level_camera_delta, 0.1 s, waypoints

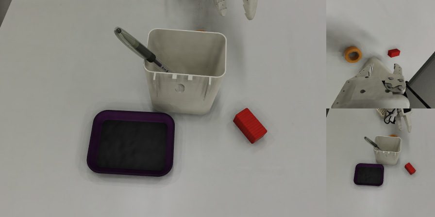R 81 284 271, 15 83 -54, 56 -52 -65, 38. Camera 384, -1 91 42, 100 2 0

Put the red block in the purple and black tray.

R520492484500478511499
